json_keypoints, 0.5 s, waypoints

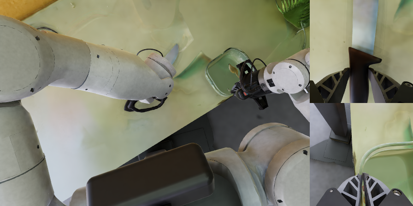R 166 -316 64, 7 28 -96, 98 16 12, 2. L 281 -40 43, 16 4 -99, -83 -53 -16, 29. Camera 105 -20 812, 15 -5 -99, -33 -95 0
{"right": {"points": [157.1, -349.4, 178.9, 155.0, -317.8, 62.6, 177.0, -314.3, 65.3]}, "left": {"points": [262.1, -45.0, 161.5, 261.2, -52.7, 39.3, 301.7, -26.7, 47.1]}}

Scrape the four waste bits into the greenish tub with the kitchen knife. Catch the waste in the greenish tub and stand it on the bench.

{"right": {"points": [169.6, -345.7, 178.7, 168.2, -313.3, 62.8, 187.9, -310.2, 65.1]}, "left": {"points": [265.8, -44.3, 151.4, 277.6, -44.4, 31.5, 294.2, -33.8, 34.8]}}
